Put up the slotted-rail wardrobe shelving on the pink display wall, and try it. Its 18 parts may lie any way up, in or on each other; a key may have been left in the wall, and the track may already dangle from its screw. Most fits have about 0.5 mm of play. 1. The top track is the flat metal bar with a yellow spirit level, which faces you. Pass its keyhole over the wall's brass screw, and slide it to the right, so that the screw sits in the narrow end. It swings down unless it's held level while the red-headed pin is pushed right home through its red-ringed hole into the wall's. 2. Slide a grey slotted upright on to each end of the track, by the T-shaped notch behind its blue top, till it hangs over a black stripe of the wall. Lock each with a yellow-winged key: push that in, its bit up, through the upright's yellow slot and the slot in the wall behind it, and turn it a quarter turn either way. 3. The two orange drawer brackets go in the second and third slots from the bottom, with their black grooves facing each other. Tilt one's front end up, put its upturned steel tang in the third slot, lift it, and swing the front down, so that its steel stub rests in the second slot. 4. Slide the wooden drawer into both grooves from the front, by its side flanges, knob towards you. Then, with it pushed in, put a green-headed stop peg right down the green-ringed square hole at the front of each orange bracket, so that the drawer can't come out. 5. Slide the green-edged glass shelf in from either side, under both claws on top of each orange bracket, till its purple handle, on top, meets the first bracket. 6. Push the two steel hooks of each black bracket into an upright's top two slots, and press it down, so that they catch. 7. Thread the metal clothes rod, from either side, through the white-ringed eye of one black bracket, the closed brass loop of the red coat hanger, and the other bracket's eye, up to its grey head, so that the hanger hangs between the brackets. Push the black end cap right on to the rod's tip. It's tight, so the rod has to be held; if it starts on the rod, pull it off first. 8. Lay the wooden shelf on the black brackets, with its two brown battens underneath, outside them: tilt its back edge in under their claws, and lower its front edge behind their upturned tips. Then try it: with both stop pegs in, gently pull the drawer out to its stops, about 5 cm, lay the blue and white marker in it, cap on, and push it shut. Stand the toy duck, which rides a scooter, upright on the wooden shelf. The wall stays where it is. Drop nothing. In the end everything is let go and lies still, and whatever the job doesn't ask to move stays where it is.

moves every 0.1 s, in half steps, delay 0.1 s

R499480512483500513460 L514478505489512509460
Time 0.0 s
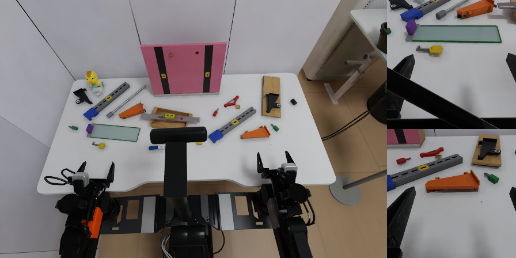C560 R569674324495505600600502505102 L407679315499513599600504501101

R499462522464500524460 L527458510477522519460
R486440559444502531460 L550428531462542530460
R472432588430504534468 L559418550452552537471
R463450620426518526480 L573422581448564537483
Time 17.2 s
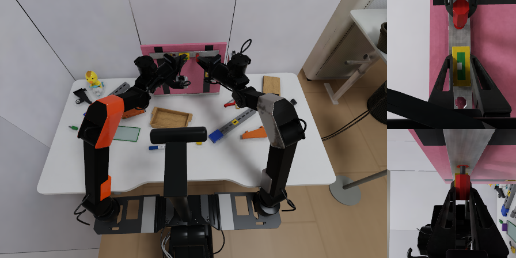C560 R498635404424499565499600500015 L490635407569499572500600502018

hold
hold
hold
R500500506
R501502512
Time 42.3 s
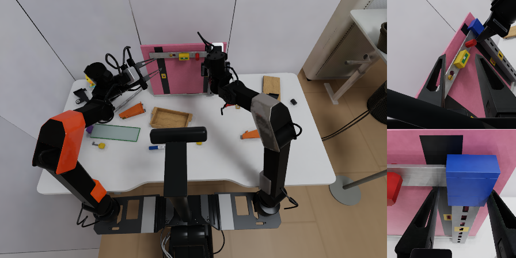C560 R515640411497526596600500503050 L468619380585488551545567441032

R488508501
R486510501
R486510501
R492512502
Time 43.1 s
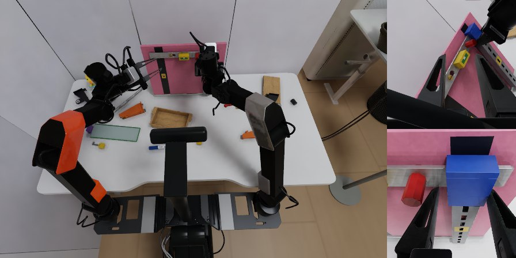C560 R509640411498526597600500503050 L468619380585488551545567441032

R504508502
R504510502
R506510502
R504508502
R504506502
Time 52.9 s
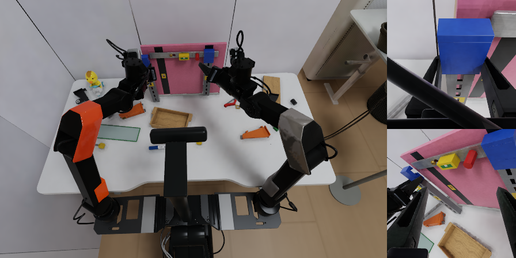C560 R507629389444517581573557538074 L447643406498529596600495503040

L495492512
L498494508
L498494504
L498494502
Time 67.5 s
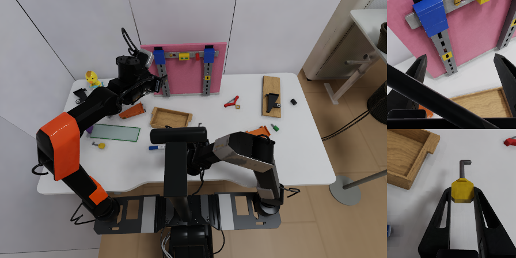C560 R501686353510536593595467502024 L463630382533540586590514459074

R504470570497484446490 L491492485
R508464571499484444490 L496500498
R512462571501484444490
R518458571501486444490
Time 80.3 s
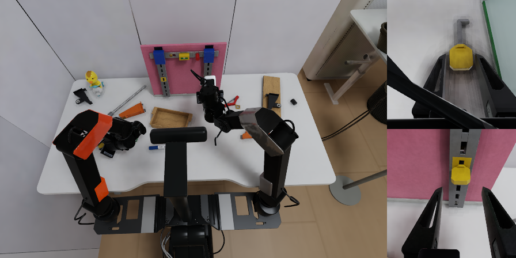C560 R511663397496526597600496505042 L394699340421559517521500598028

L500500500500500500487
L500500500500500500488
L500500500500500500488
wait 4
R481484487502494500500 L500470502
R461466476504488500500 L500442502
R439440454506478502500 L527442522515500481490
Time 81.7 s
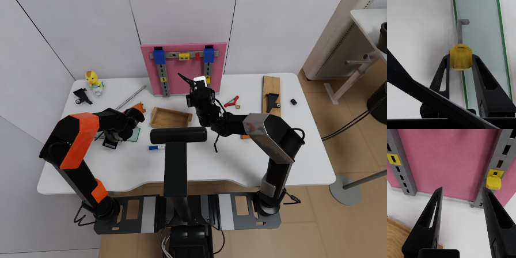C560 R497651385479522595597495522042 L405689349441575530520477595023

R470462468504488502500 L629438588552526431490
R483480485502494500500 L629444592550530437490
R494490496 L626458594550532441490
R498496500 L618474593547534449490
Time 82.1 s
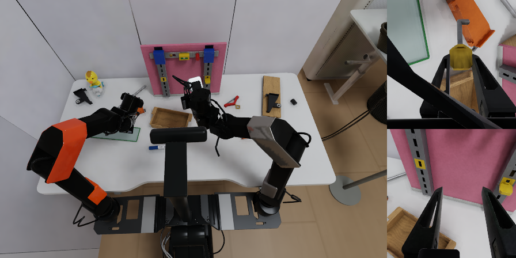C560 R492645379472520594596496529042 L431679368487575565515437576023

L613488587547536455490
R498496502 L602482570549538461490
L591476554550538465490
L570466532548534471490
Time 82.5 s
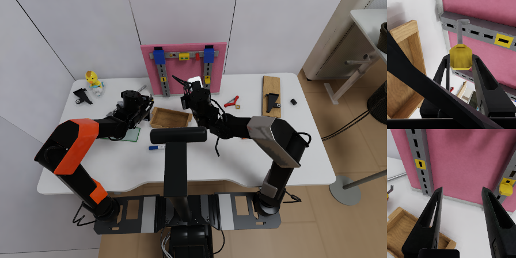C560 R492645379472520594596496529042 L453671384527545585506411545023

L553464517543530479490
L529482520527518488490
L514494531514510495490
L504506528
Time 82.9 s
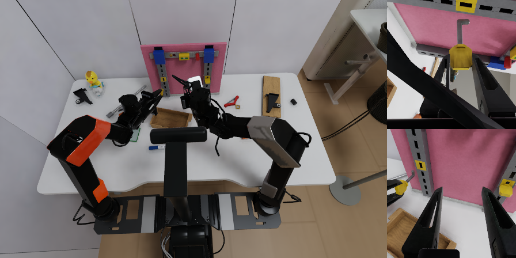C560 R492644379472520594596496529042 L462664388547517587499402520023

L501504522
L501506514
L501502510
L502502506
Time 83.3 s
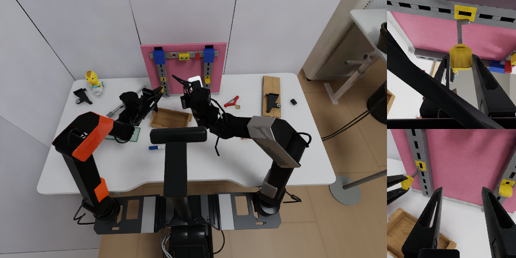C560 R492644379472520594596496529042 L462664392547516587499402518023

L502504504
hold
hold
hold
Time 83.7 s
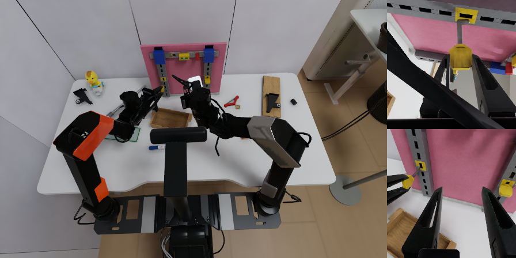C560 R492644379472520594596496529042 L462664392547516587499402519023

hold
hold
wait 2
L500500504
L497500510
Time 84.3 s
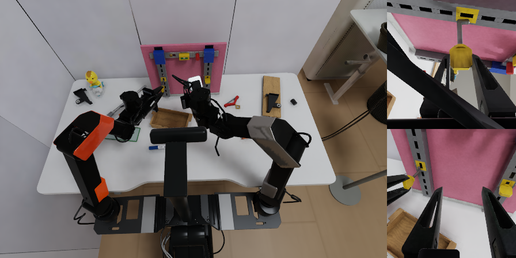C560 R492644379472520594596496529042 L463664393548516586500402519023

L497500512
L497500510
L504500506
L506500502
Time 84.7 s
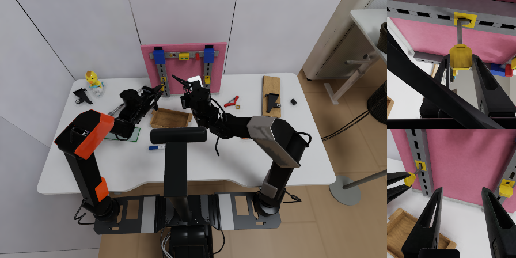C560 R492644379472520594596496529042 L462664394548516586499402519023

L508500500
L508500500
L504496500
L500490500
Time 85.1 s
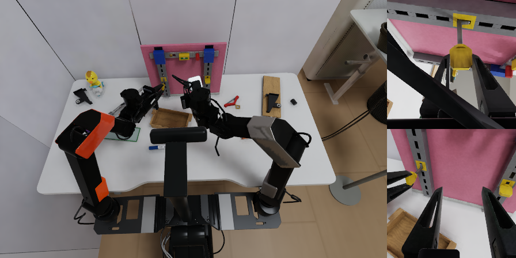C560 R492644379472520594596496529042 L463664395548516586500402519023

L496488500
L494488500
L498494502502498498490
L504502502506496496490
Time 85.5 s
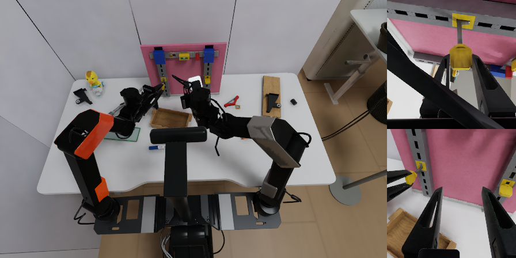C560 R492644379472520594596496529042 L463664395548517586500402520023

L504506506516498497490
L502508508522500499490
L502512508524500501490
L502512508524500501490
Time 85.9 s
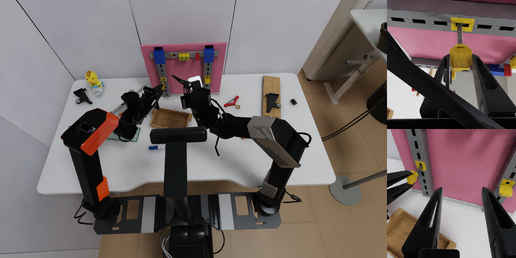C560 R492644379472520594596496529042 L463664396547507588499400508023

L502520504512500501490
L502518508
L501514510
L499508512
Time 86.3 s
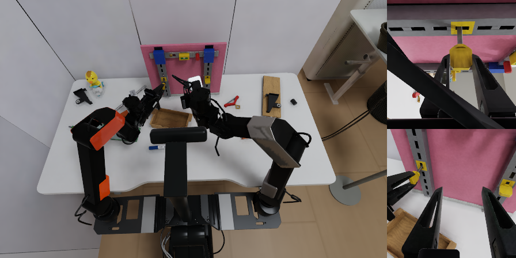C560 R492644379472520594596496529042 L463666397547500588499400500023

L499504510
L500502508
L500500508
L500500508
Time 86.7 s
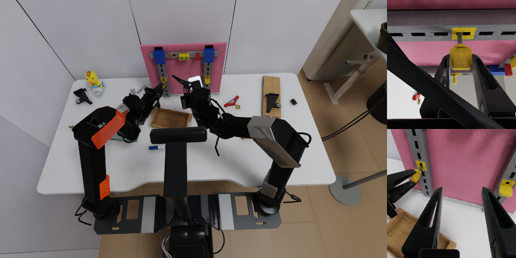C560 R492644379472520594596496529042 L463666399547499588499400500023

L499500512
L501500514
L503500516
L503500514
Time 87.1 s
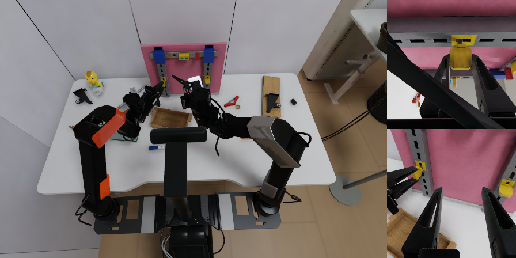C560 R492644379472520594596496529042 L462666402547499589499400500023

L501500512
L502500506
hold
L500500500
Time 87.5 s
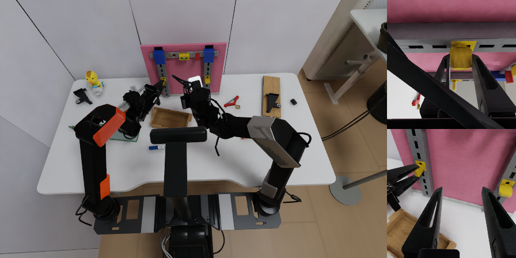C560 R492644379472520594596496529042 L462666403547499588499400500023

hold
L500500498
hold
L500500500500498506490
L502500500501498510490
L502500498499500516490
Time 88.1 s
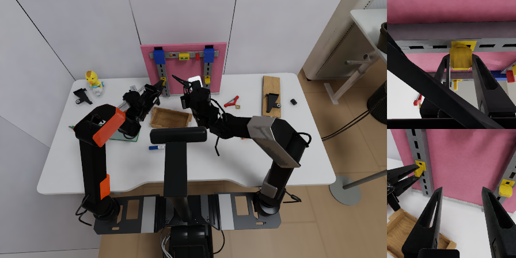C560 R492644379472520594596496529042 L462666403547500588502400499023

L500498500499498518490
L498498500499498524490
L498498500498498526490
L500496500498500528490
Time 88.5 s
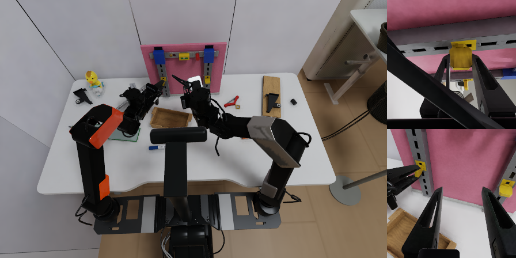C560 R492644379472520594596496529042 L462666403546507588517401499023

L500496500498498528490
L500496500498498528490
L498496500498498528490
L500496500498500526490
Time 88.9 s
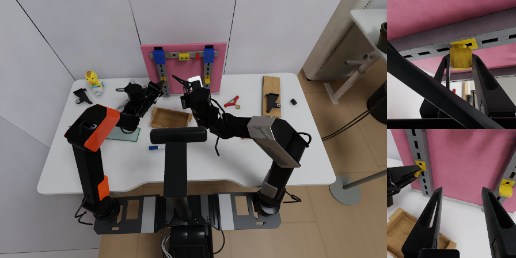C560 R492644379472520594596496529042 L462666403543517588537407500023

L500496500498498528490
L500496500498498528490
L500496500498500528490
L502496498498500528490
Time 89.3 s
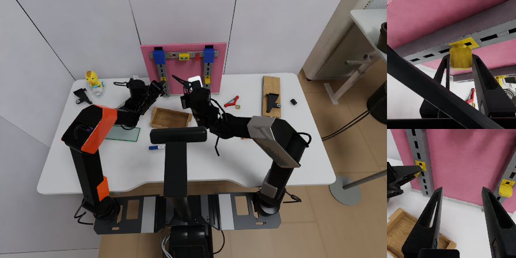C560 R492644379472520594596496529042 L462666403539527588555417501023

L502498500498498528490
L502498500498498528490
L502498498498500528490
L502498498498500528490
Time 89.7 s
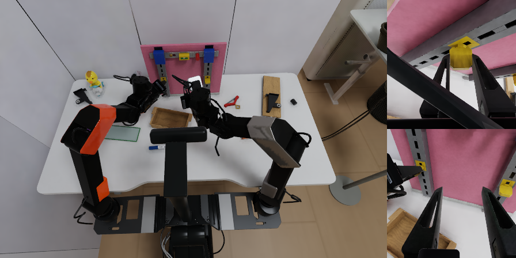C560 R492644379472520594596496529042 L462666403532535588571429502023

L502498500500500528490
L502498500500500528490
L502500500498498528490
L502498500498498528490
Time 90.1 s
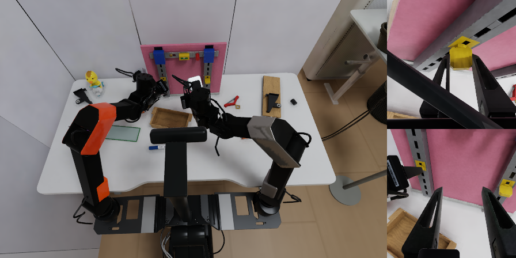C560 R492644379472520594596496529042 L462666403524542588585447502023

L502498500498500528490
L502500500498500528490
L504500500498498528490
L504500500500498528490
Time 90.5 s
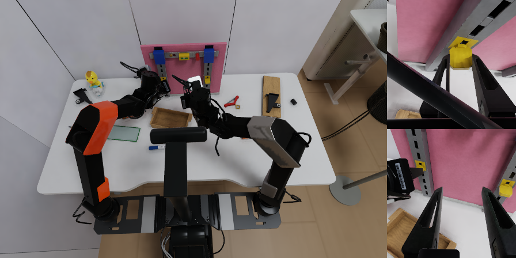C560 R492644379472520594596496529042 L462666403516547587593463503023

L504500500500500528490
L502500498498500528490
L502500500498500528490
L504500500499498524490
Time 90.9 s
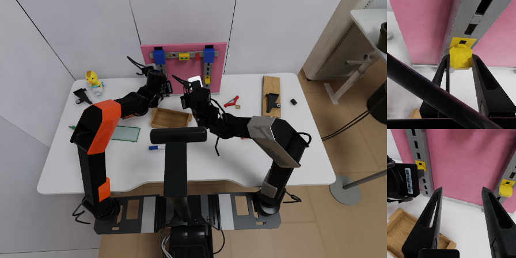C560 R492644379472520594596496529042 L462666403506549587598483503023

L504502500499498520490
L504502500499500510490
hold
hold
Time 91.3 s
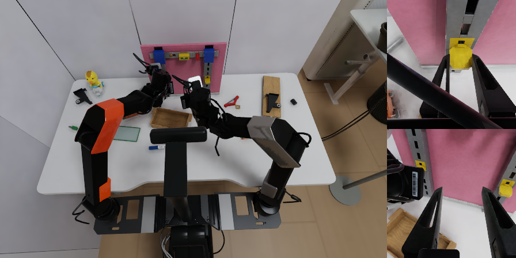C560 R492644379472520594596496529042 L462666403500550586600493503023

hold
L502502498500500502520
L502500498500500500520
L501490480500500500515
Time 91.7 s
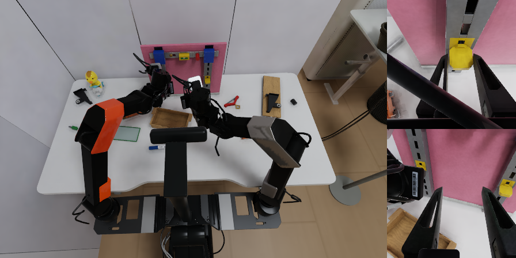C560 R492644379472520594596496529042 L462667403500550586600494503034

L498476462
L501470456
L500466460
L502478474
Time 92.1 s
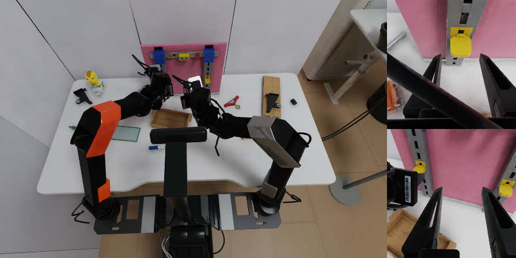C560 R492644379472520594596496529042 L462664398500551586600494504042

L501488486
L500494494
hold
hold
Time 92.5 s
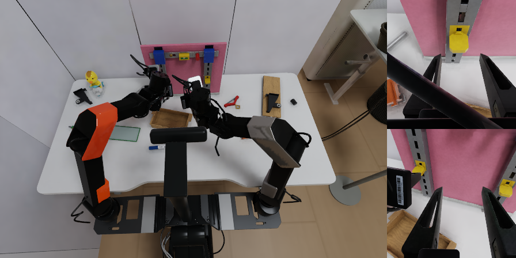C560 R492644379472520594596496529042 L462662396500550587600494503042

hold
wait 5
R532512508497500480535 L476492495
R563524516496500460535 L455484487
R611534519492502439523 L423470475500502502500
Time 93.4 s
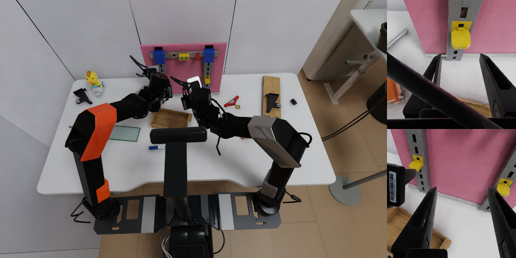C560 R494646380473523594594486530063 L461662394500551586600494503042

R639542515487502425505 L402458466
R652548499479500421500 L402456462502500498500
R651550487475496422500 L414458463
R646556471469492424500 L436468470
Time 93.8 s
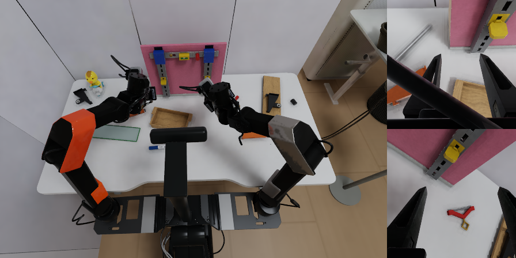C560 R520654382489542590575444535077 L446658388501552585600496501042

R643562461463490424500 L453478475502500500500
R629570450455484425500 L475486486
R618574445448482429500 L488494495
R600576444442478434500
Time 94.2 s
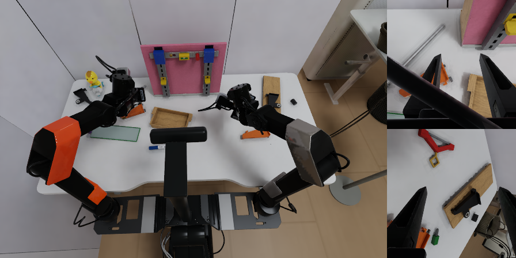C560 R546667374510565575531426560077 L438654384501551586600495501042

R586576445438474438500
R571572450435472442500
R561566454433470446500
R551550459439474456500
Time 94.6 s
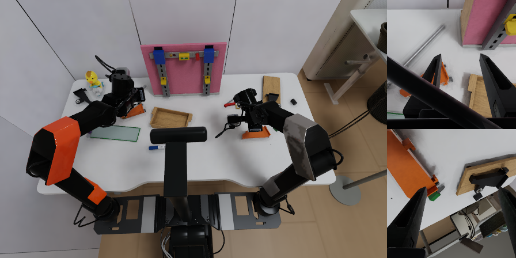C560 R562682363531583547487455588077 L438654384502551586600495501042

R543538461444478466500
R532522472461484478500
R523514481473488484500
R513506491486494493500
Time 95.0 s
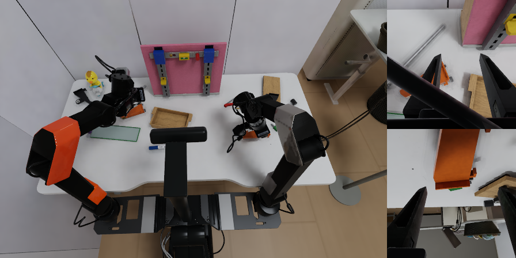C560 R569689356544587524467491594077 L438654384502551586600495501042

R504502496
hold
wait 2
R512512507496502498500
R521526511494502496500
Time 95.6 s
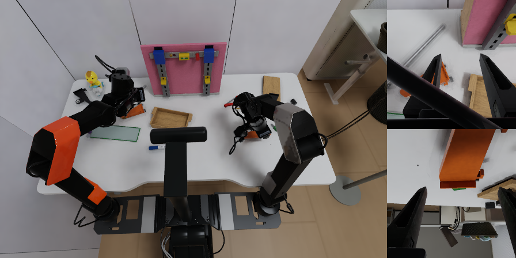C560 R571689356546587521465496594077 L438654384502551586600495501042

R523536511
R520536507
R518532503
R516530503
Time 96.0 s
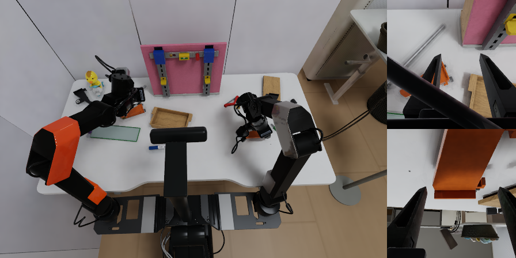C560 R574695358547586519466498594077 L438654384502551586600495501042

R510520501498502500493
R506510498498502500493
R502504498500500500489
R502502498500500500492
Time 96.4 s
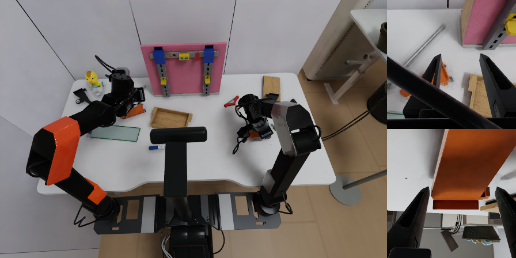C560 R576698359547586518466499594070 L438654384502551586600495501042

R502502498500500500475
R502502500500500500478
R500502500500500500487
R500502500500500500488
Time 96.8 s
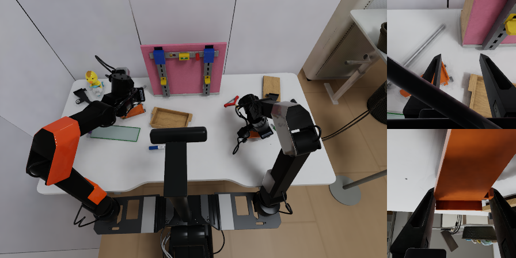C560 R576698359547586518466499594056 L438654384502551586600495501042

R500500500500500500488
R500500498
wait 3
R498472502500500502490 L529510510502508496500
R496444506502500504490 L559520520502516492500
R458446529518500525490 L601542526501526488500
R425462549535498546490 L629554528499532484500
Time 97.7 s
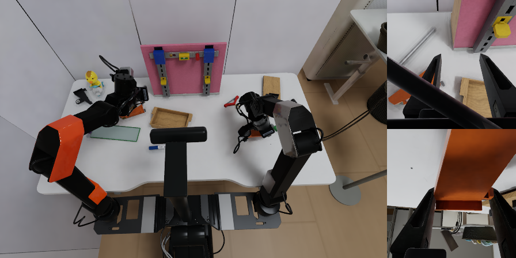C560 R575693358544588518467498594056 L445655387509549587599491494042

R392474561544492563490 L643566521497536484500
R374476566550488573490 L647570513497536484500
R368474566545482575490 L632566502497532486500
R370472568544476571490 L615560495497530490500
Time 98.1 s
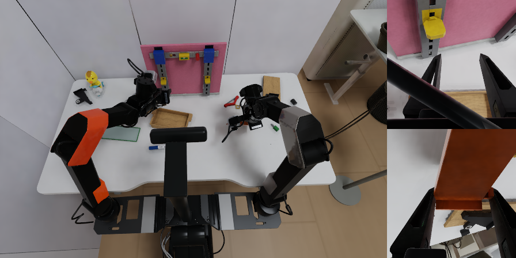C560 R553688371501589545472457586056 L470665391535546582594480472042

R375470576542470567490 L585546493498522492500
R377472579542466565490 L562534494498514494500
R393484576541464557490 L534520494498508498500
R406494568539462550490 L516508495
